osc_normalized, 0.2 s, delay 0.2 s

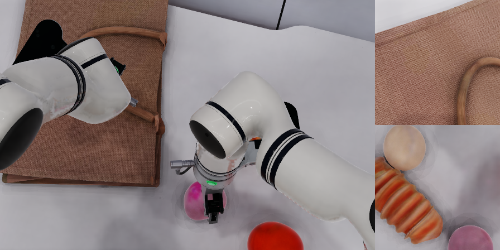R 347 -22 75, 2 4 -100, -93 -37 -3, 54. L 472 179 74, 33 17 -93, 92 -29 28, 32. Camera 110 -53 989, 34 9 -94, 26 -97 0

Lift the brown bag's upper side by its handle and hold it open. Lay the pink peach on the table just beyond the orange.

[-0.004, 0.002, -0.037, -0.018, 0.002, -0.004, -1.00, 0.005, 0.001, -0.065, 0.000, 0.000, 0.000, -0.16]
